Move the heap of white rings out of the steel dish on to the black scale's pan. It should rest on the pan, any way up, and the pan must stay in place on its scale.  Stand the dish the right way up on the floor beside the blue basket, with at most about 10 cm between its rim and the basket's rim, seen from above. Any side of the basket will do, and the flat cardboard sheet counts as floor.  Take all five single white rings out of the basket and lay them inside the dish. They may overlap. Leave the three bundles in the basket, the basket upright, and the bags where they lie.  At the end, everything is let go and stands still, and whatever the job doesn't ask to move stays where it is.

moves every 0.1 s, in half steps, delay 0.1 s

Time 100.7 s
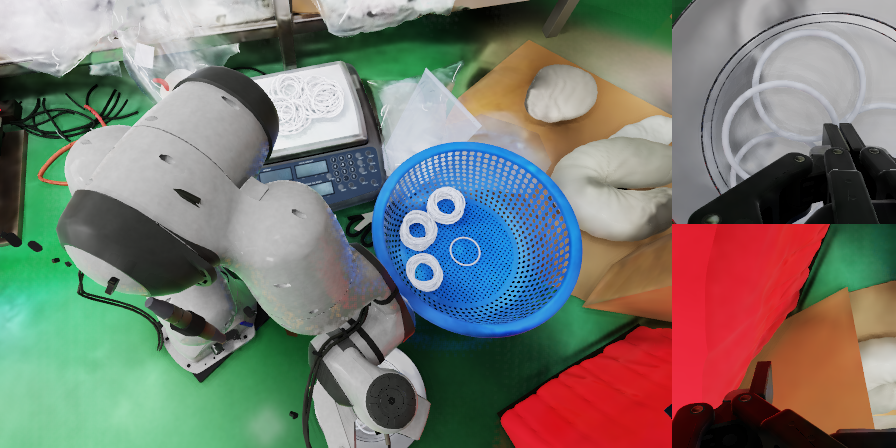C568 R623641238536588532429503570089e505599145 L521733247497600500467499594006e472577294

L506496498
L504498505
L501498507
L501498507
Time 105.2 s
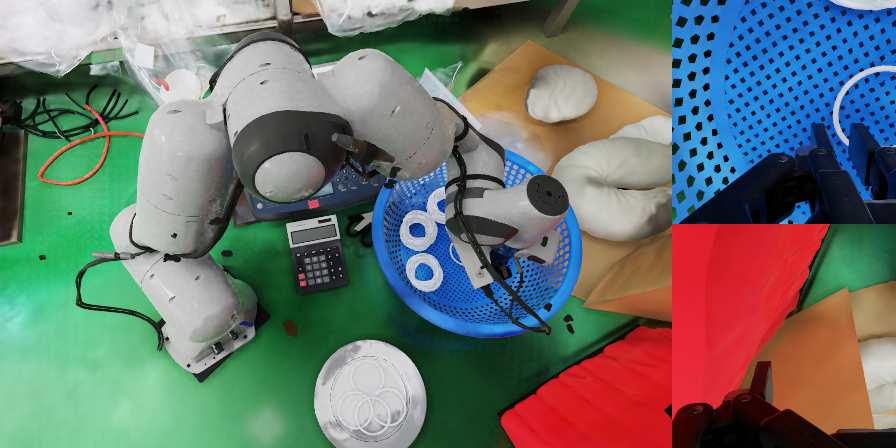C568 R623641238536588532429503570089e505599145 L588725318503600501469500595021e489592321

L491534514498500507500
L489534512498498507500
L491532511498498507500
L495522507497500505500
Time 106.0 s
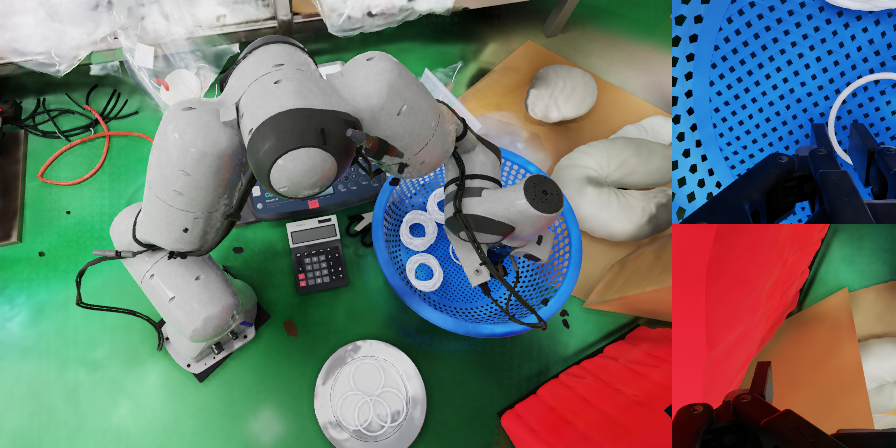C568 R623641238536588532429503570089e505599145 L587730320500600499468501595021e492595324

L497492500
L496494498
L496494498
L496496498
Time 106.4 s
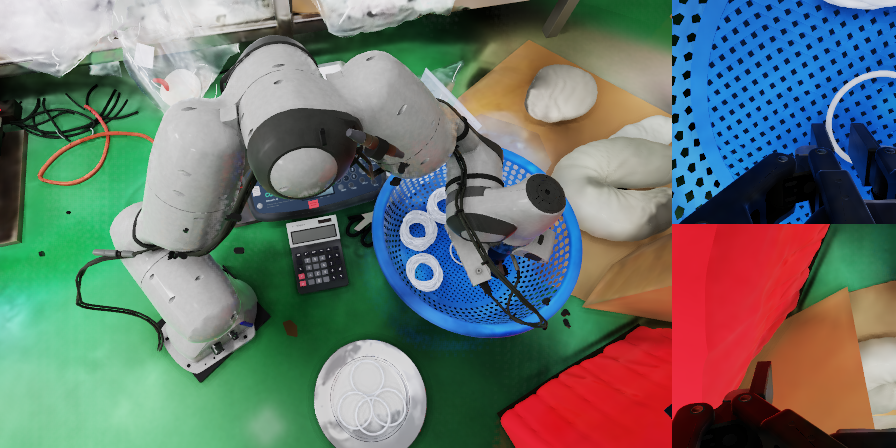C568 R623641238536588532429503570089e505599145 L588729320500600500468500595021e492595324

L496496498
L496496498
L496496501
L496496501
L496496501
L494498500
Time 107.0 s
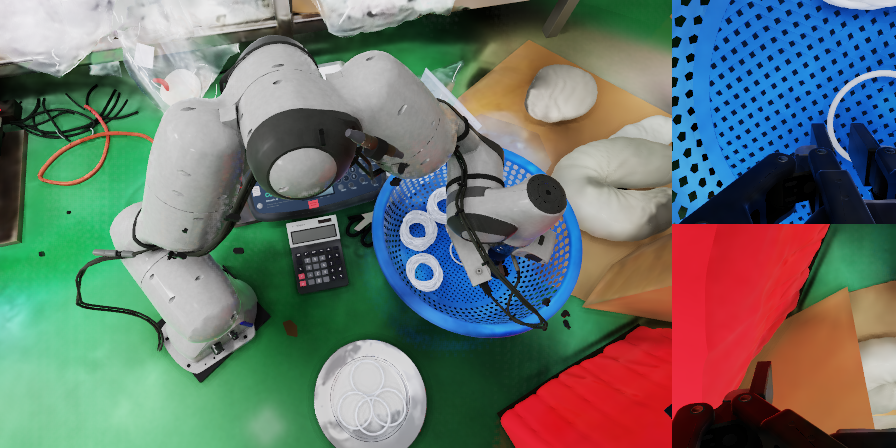C568 R623641238536588532429503570089e505599145 L588729320500600500469500595021e492595324

L494500500
L494500500
L496502498
L496500498
hold
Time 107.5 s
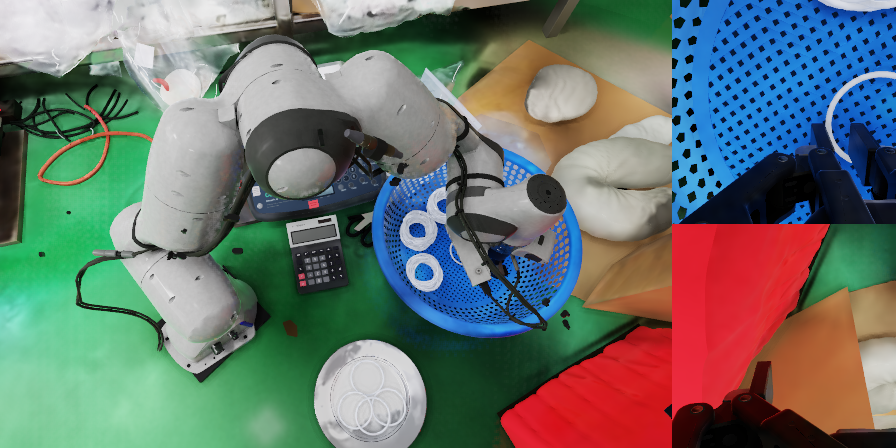C568 R623641238536588532429503570089e505599145 L587729320500600500469500595021e491594323

hold
hold
hold
hold
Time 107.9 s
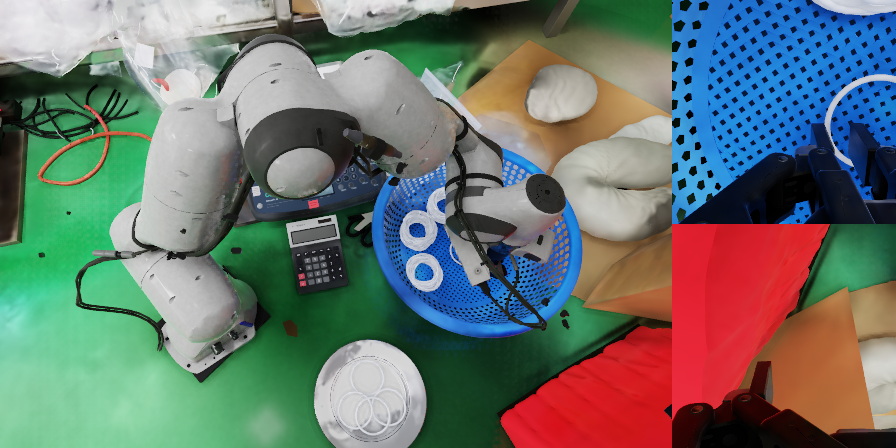C568 R623641238536588532429503570089e505599145 L587729320499600500469500595021e491594323

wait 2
L502516499
L502530499
L502536499
L506538500
L511538504
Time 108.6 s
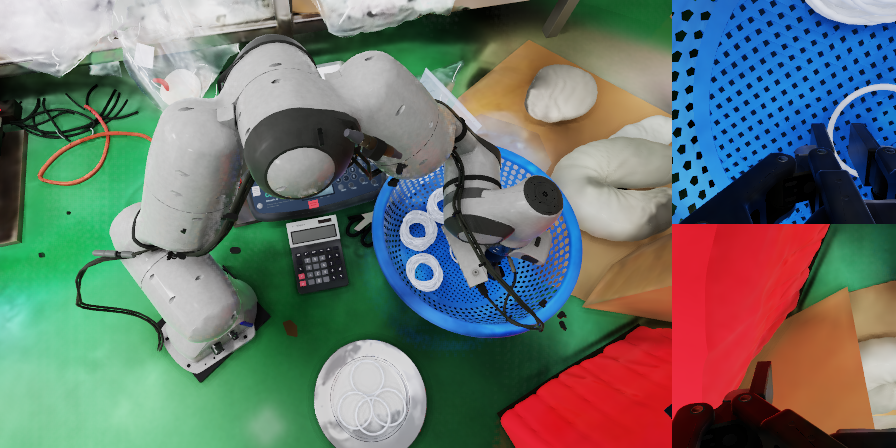C568 R623641238536588532429503570089e505599145 L585730319499600499469500595021e491594324

L514536504
L515532505
L515530505
L517528504
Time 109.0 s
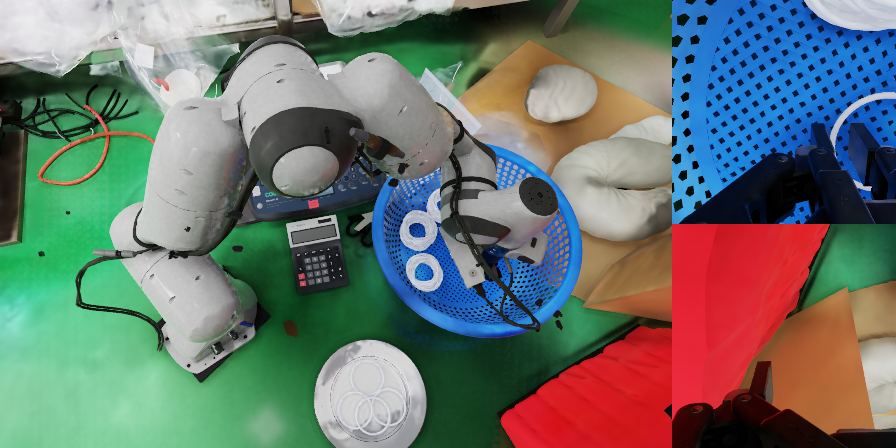C568 R623641238536588532429503570089e505599145 L585732319498600498468501595021e492595324

L517528504
L517528504
L517528504
L517528504
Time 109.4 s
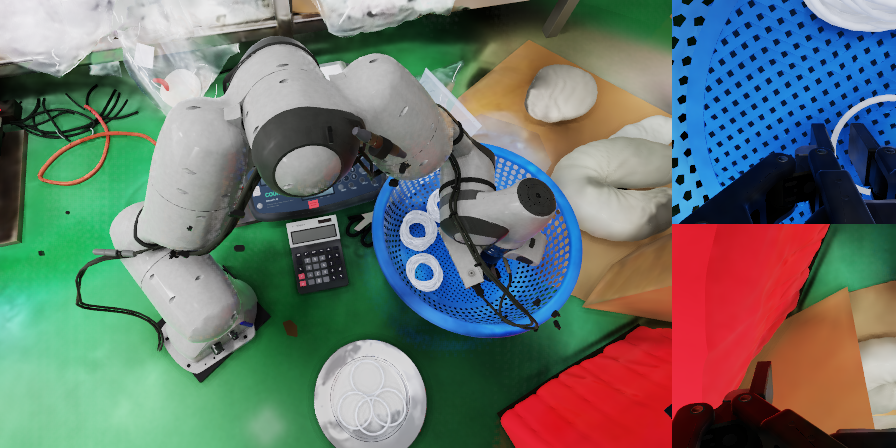C568 R623641238536588532429503570089e505599145 L585734319498600498469502595021e493596325

L517528504
L517528504
L518528506
L520526504
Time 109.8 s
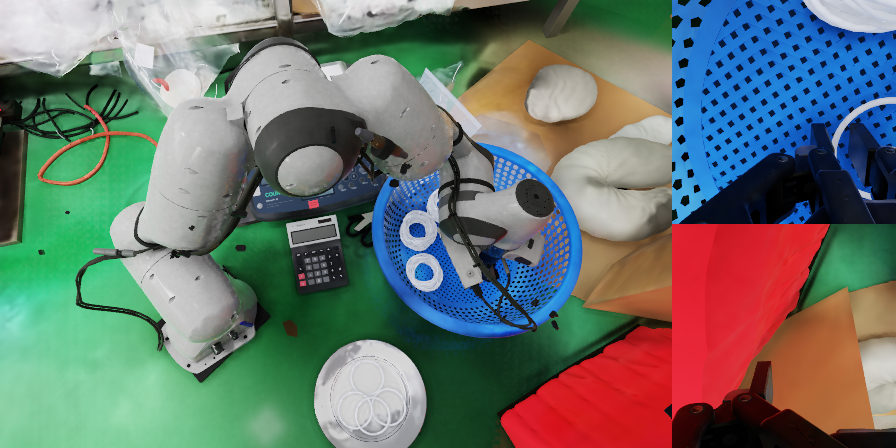C568 R623641238536588532429503570089e505599145 L585735319498600498469502595021e493596325

L520524504505498496500
L520524504506498498479
L520522504506498498479
L518522503506498498482
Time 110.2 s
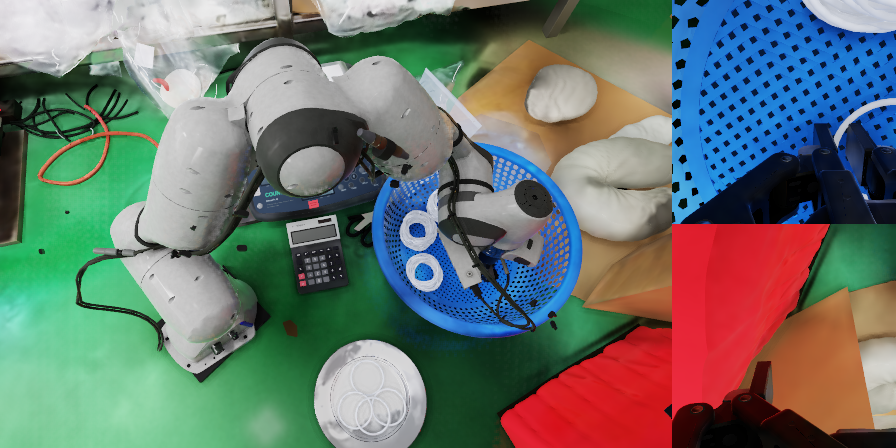C568 R623641238536588532429503570089e505599145 L585735320499600498469502595013e493597325

L517522501503498497492
L518502500503498497495
L517484501503498497495
L515448503503498497495
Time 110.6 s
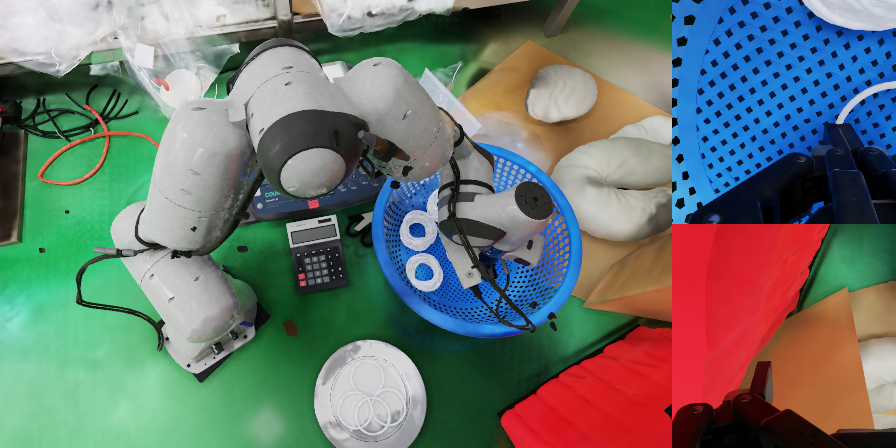C568 R623641238536588532429503570089e505599145 L585735320499600499469501595004e493596325

L514410504
L502384509
L490370516
L481384521
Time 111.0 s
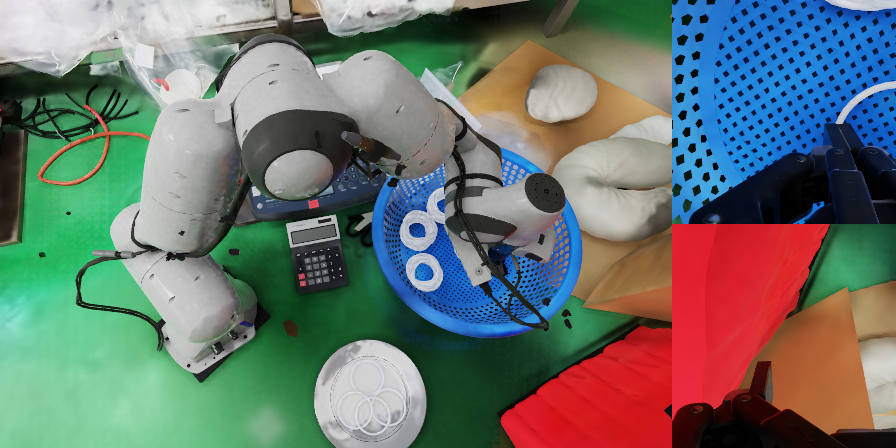C568 R623641238536588532429503570089e505599145 L588725320501600499468501595004e490593322

L479404521
L476442513
L480472504
L482492500
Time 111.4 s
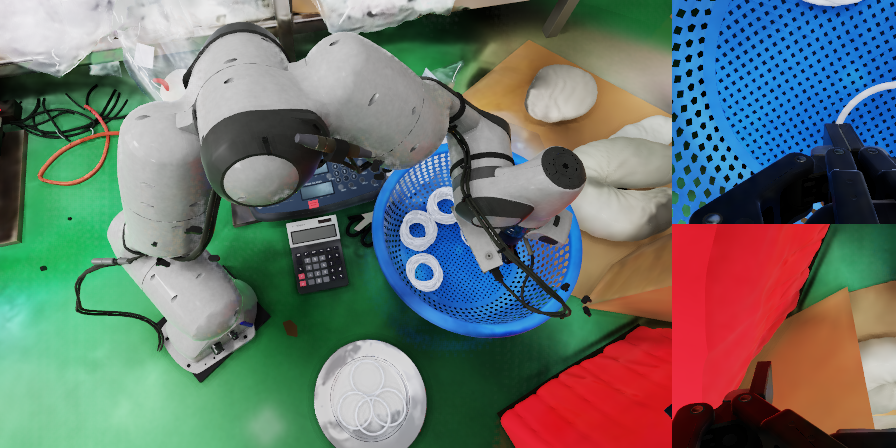C568 R623641238536588532429503570089e505599145 L587711323502600501467499595004e483586318

L485498497
L487498498
L490496498
L493496501
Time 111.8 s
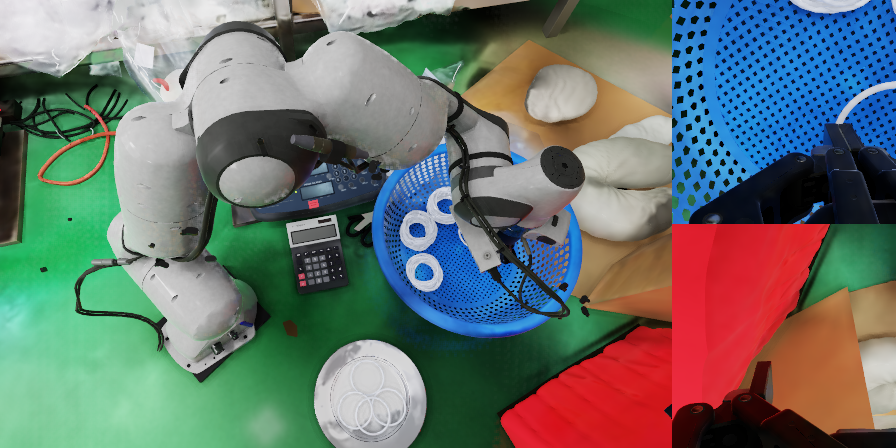C568 R623641238536588532429503570089e505599145 L586711323501600501468500595004e483586318

L496496501
L497496500
L498496501
hold
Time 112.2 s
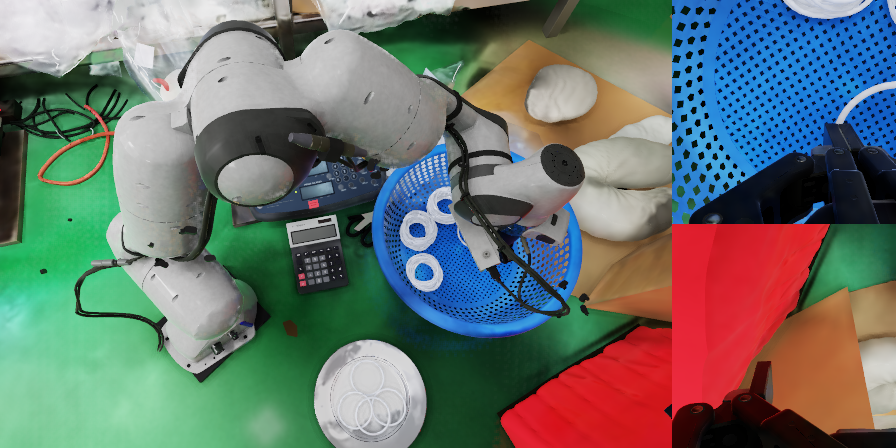C568 R623641238536588532429503570089e505599145 L585711323500600500468500595004e482586318

hold
hold
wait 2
L487488488
L473476478
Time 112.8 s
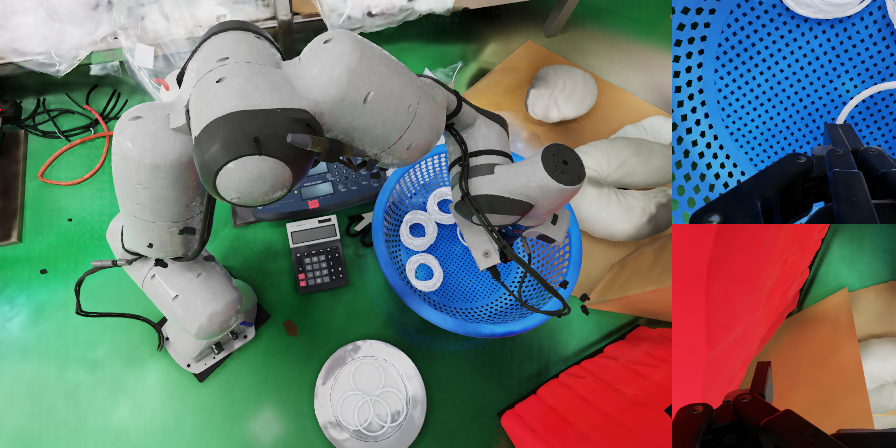C568 R623641238536588532429503570089e505599145 L585711323500600500468500595004e482585317

L446450456
L423428442
L398414425
L380408413506500500496
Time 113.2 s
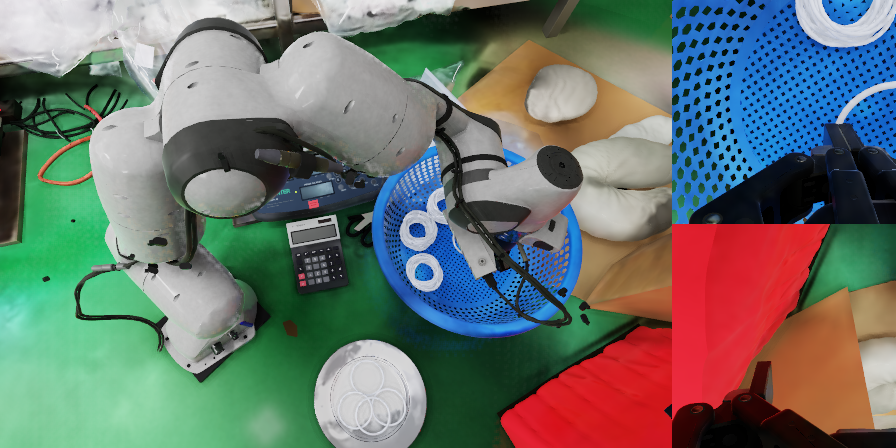C568 R623641238536588532429503570089e505599145 L579705315499600497468503595004e475581311

L371420403509500498496
L368432397511498498496
L372454389513498497496
L381466381512498495496
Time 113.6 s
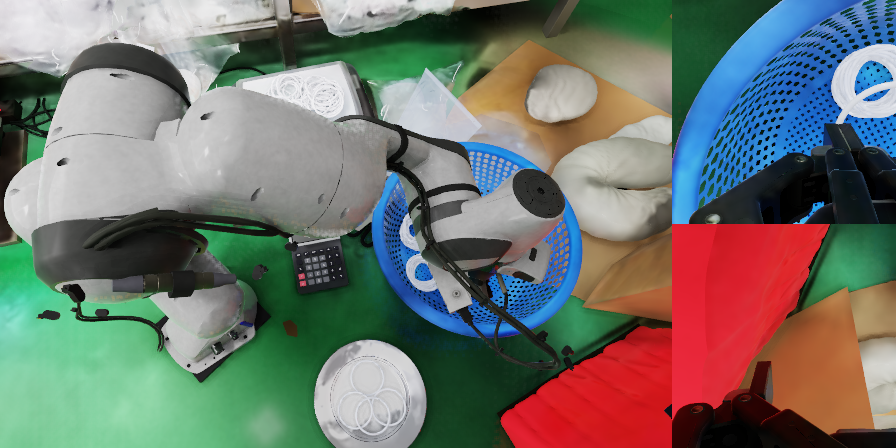C568 R623641238536588532429503570089e505599145 L562695298498600495468504595004e458574291

L387482376509500495496
L393492373508500493496
L400514375508500493496
L404530374508498493496
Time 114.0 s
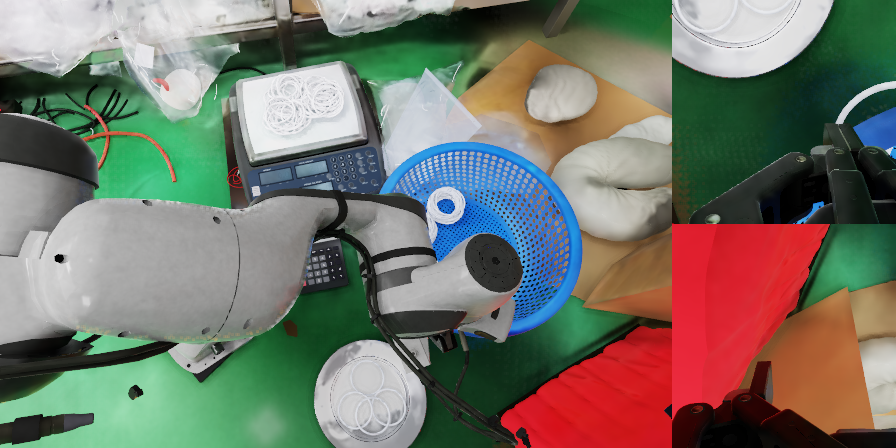C568 R623641238536588532429503570089e505599145 L544694277497600497468502595004e440574274

L412556380506496495496
L423574384505496493495
L435592392503496492496
L441602392502498490496
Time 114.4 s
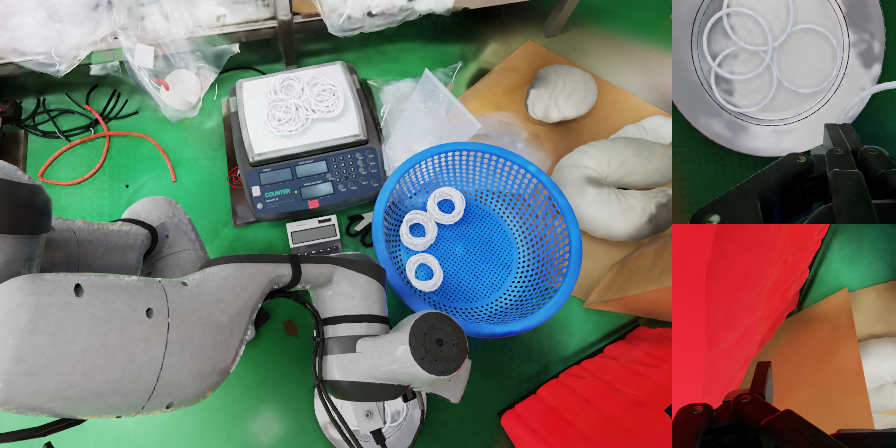C568 R623641238536588532429503570089e505599145 L530702261496600499468500595004e430577268

L452600399499498493496
L460596399496498495496
L480586416492498497496
L496578432490498498496
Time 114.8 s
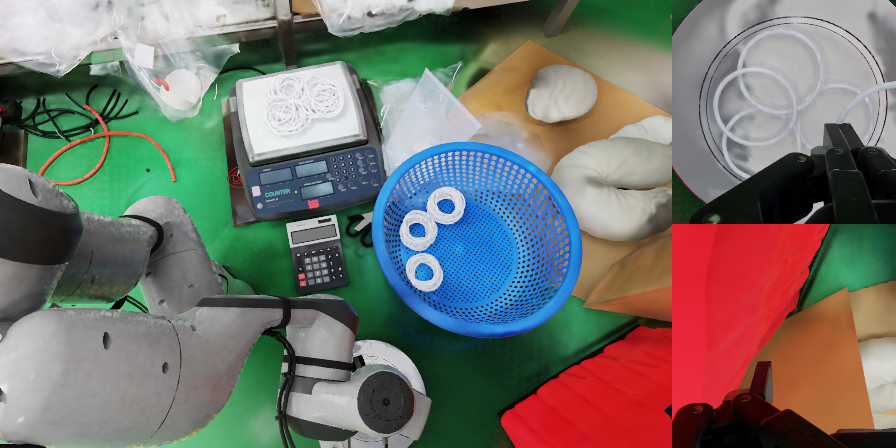C568 R623641238536588532429503570089e505599145 L518720250499600505467495594004e435577268

L508560442487498498496
L517542440483498499496
L523524435479498497496
L527514437482500494496e539510487
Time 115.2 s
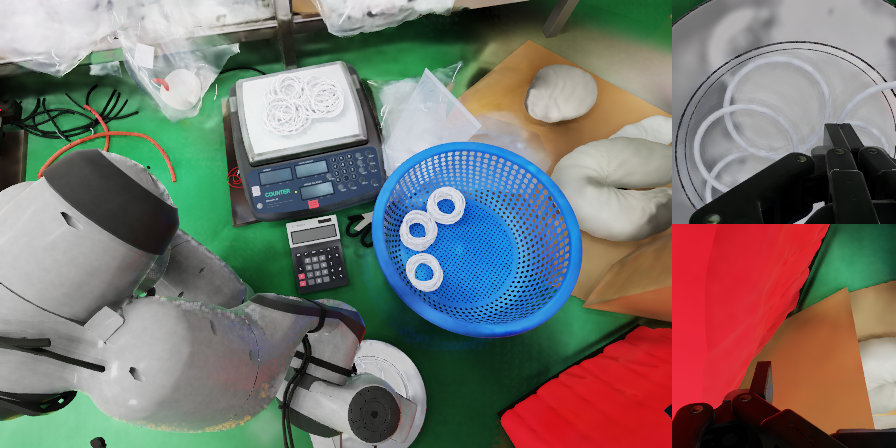C568 R623641238536588532429503570089e505599145 L515732250497600507466492594004e451576270

L531500441486502491496e516510478
L537490444491504489496
L544482446492504488496
L544480446492504488496
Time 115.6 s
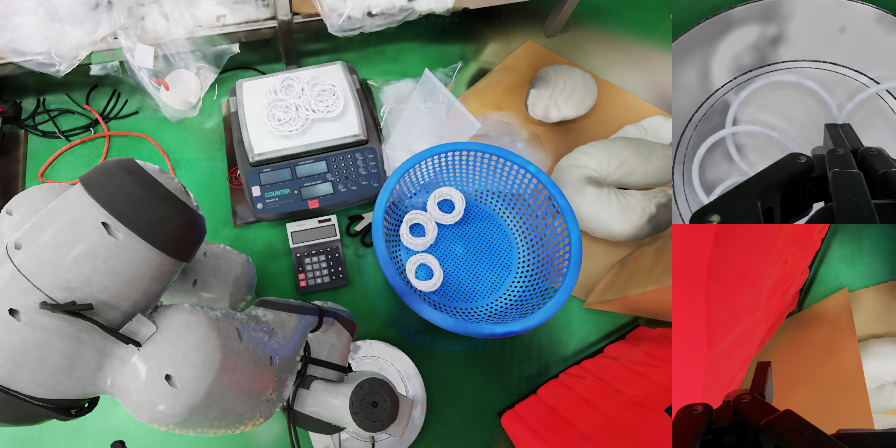C568 R623641238536588532429503570089e505599145 L513735249494600504465495594004e456576270

L544478446491504487496
L544476446491504487496
L544476446491504487496
L544476446491504487496
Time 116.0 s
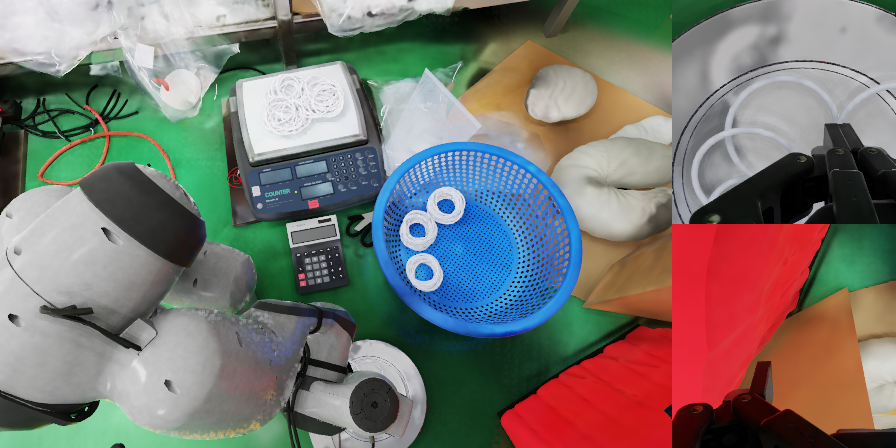C568 R623641238536588532429503570089e505599145 L514735248495600503465495594004e455577269

L537480454494504490496
L523486469495502494496
L512492484
L505496496
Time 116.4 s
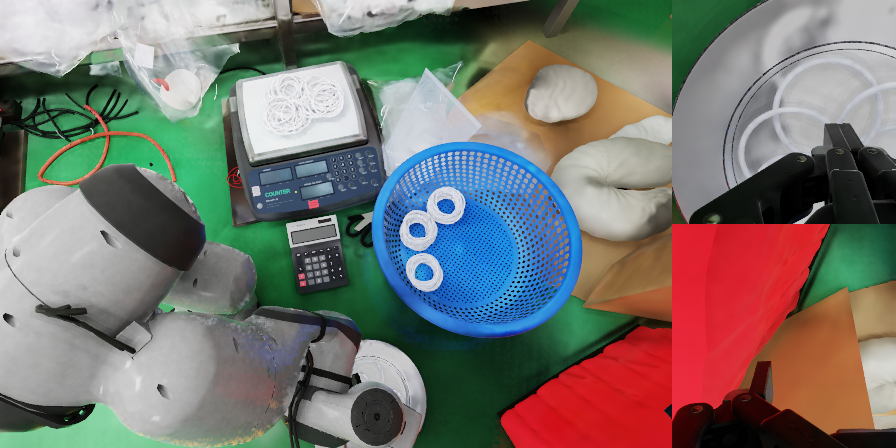C568 R623641238536588532429503570089e505599145 L519733242500600500467500594004e455577269

hold
hold
hold
hold
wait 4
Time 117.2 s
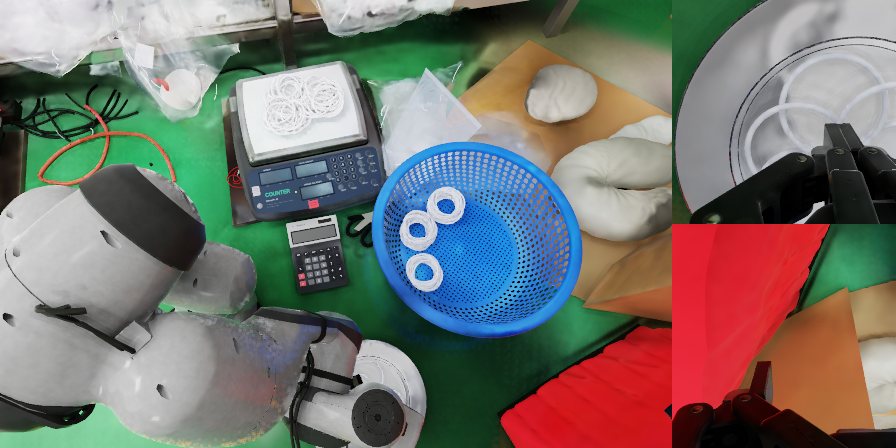C568 R623641238536588532429503570089e505599145 L519733242500600500467500594004e455577269

L496500501
L494502500
L494502500
L496500498
hold
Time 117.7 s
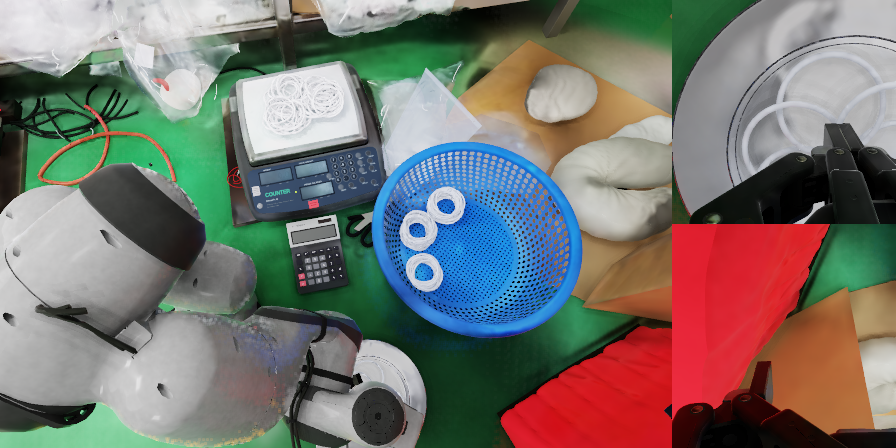C568 R623641238536588532429503570089e505599145 L519733242500600500466500594004e455577269

hold
hold
hold
hold
L500500500500500500517
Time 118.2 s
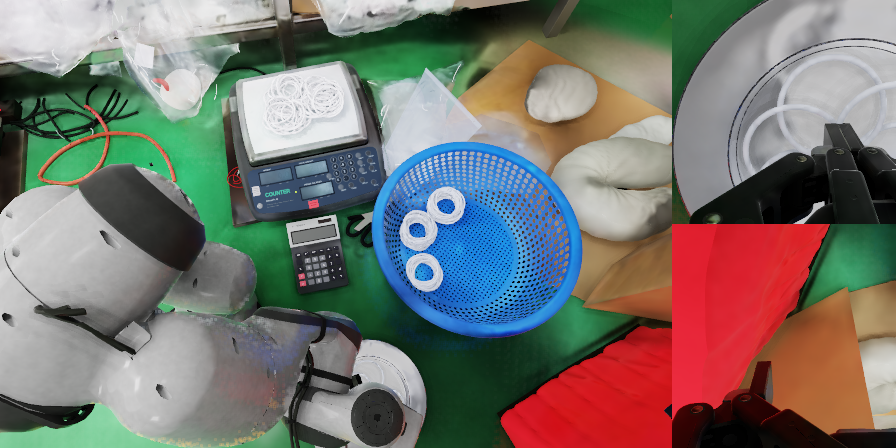C568 R623641238536588532429503570089e505599145 L519733242500600500467500594004e455577269

L500498500500500500517
L500484500500500500515
L500468500500500500506
L498434501
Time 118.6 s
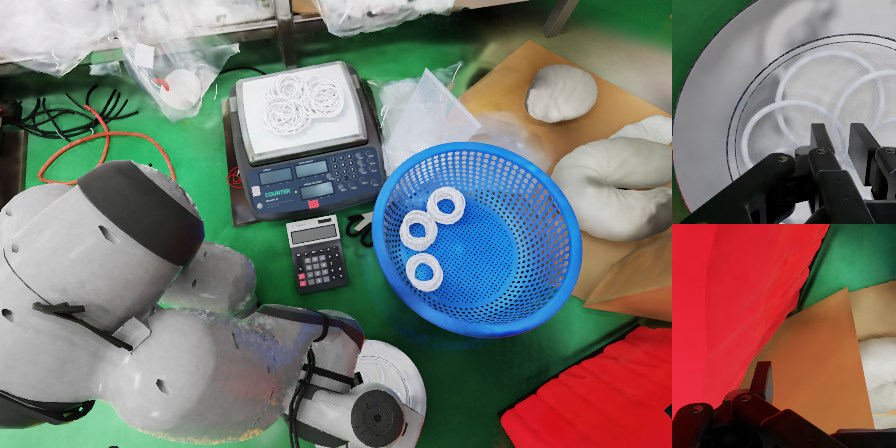C568 R623641238536588532429503570089e505599145 L520731243501600501468499595021e455576270

L491408502497498505500
L494374518497498505517e309508475
L509334529498500501517e263522459
L530310535499504493531e251532454
